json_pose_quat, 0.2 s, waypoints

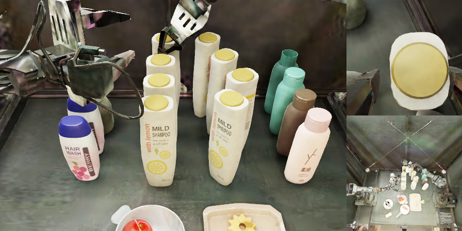R 361 15 200, 22 57 -79, 93 -36 0, 52. L 178 72 320, 67 -73 -12, 20 3 98, 51. Camera -303 -12 577, 75 2 -66, 1 -100 -1
{"right": {"position": [0.361, 0.015, 0.200], "rotation": [0.182, -0.782, -0.534, -0.266], "gripper": 0.052}, "left": {"position": [0.178, 0.072, 0.320], "rotation": [0.637, 0.671, 0.329, 0.188], "gripper": 0.051}}

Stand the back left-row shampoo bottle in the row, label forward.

{"right": {"position": [0.361, 0.014, 0.200], "rotation": [0.185, -0.781, -0.535, -0.264], "gripper": 0.010}, "left": {"rotation": [0.643, 0.665, 0.329, 0.189], "gripper": 0.052}}
